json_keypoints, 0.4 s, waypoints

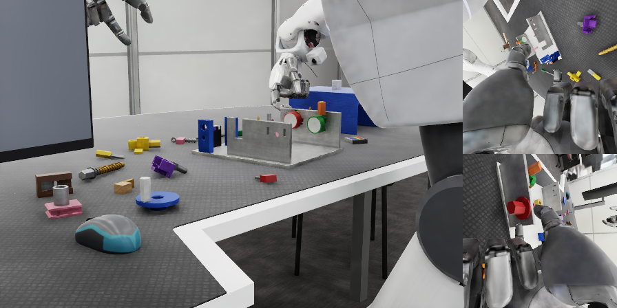R 437 -199 106, -79 44 -44, -48 1 88, 37, tips -54 -73 197, -51 -119 197, -28 -79 94, -8 -80 88, 11 -86 81. L 413 305 268, -43 -50 -75, 87 0 -49, 61, tips -57 64 193, -56 138 194, -26 85 90, -5 87 85, 13 92 75. Camera -397 926 251, 67 -72 -20, -73 -68 0
{"right": {"points": [531.5, -251.1, 158.0, 450.7, -199.0, 80.7, 423.3, -198.5, 130.9], "thumb": [-54.4, -72.9, 197.2], "index": [-50.7, -119.1, 197.1], "middle": [-28.1, -78.8, 94.3], "ring": [-7.5, -80.3, 88.3], "little": [11.3, -86.3, 80.9]}, "left": {"points": [464.0, 364.7, 358.5, 447.8, 304.5, 248.4, 377.6, 304.7, 288.0], "thumb": [-56.5, 64.2, 193.1], "index": [-56.0, 137.7, 194.0], "middle": [-26.5, 84.6, 90.3], "ring": [-5.0, 87.1, 84.7], "little": [12.7, 92.3, 75.1]}}

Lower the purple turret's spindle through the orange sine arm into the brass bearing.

{"right": {"points": [534.4, -265.6, 308.4, 486.0, -213.5, 207.2, 439.3, -218.8, 244.6], "thumb": [-54.0, -73.6, 197.1], "index": [-50.5, -118.4, 196.9], "middle": [-28.1, -78.7, 94.4]}, "left": {"points": [463.9, 364.6, 358.4, 448.9, 304.4, 247.6, 376.2, 304.7, 288.7], "thumb": [-56.4, 64.5, 193.1], "index": [-55.9, 137.4, 194.0]}}
